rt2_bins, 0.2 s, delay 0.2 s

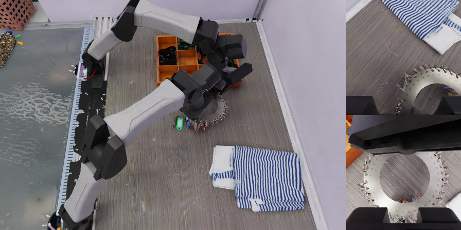R 379 -5 96, 26 24 -93, 70 -72 1, 10. L 485 88 89, 28 -48 -83, -81 -58 6, 27. Camera 291 -361 832, 3 45 -89, 100 -7 0

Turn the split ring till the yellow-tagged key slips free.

0 128 128 125 127 128 128 217 128 128 128 128 128 128 255
